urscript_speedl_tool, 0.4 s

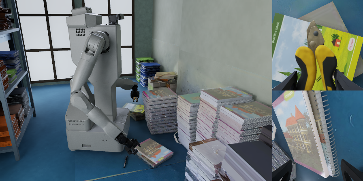R 5 1040 1421, 57 75 33, -70 65 -28, 74. L -10 925 2256, 3 90 44, 100 0 -6, 55. Camera 1159, 0 34 94, 100 0 0

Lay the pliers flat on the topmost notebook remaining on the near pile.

speedl(in_tool([0.010, 0.129, -0.037, -0.78, 0.31, 0.59]), a=5) # right
rq_move(101) # right
speedl(in_tool([0.086, 0.167, -0.184, -0.44, 0.00, 0.84]), a=5) # left
rq_move(214) # left
